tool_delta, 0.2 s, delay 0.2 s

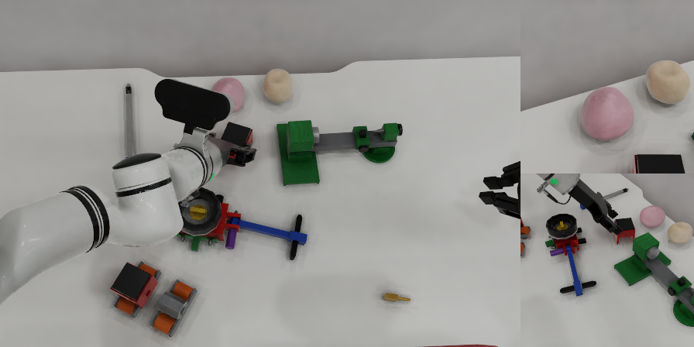R 297 606 278, -61 75 27, 41 0 91, 16. L -51 739 420, 21 77 61, 94 1 -33, 56. Camera 796, 0 90 45, 100 0 0

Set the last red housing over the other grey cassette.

R500500500500500500499 L502501513500500500501
